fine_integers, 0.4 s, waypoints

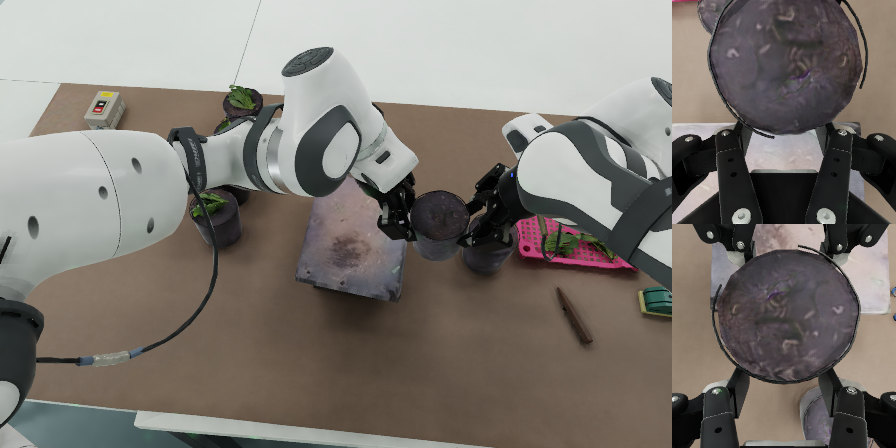R 431 -160 207, 7 44 -89, 99 -11 3, 56. L 443 -77 190, -7 -47 -88, -99 10 2, 56. Camera -10 5 864, 54 6 -84, 9 -100 -1
43101,-15970,20696,-20816,-18807,-5225,5630,44328,-7665,18981,18306,-20190,4454,5578

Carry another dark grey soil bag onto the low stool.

45639,-6542,21314,-20269,-18435,-5386,5646,46205,-2079,20883,18314,-20024,4882,5604
